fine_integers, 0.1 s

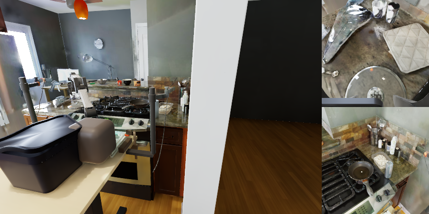R 407 473 124, 47 55 -69, 76 -65 0, 65. Camera -888 -706 493, 93 19 -31, 20 -98 0
40696,47332,12381,-23802,-10934,-10135,6539

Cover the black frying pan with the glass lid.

40834,47494,9975,-23948,-11011,-9946,6525
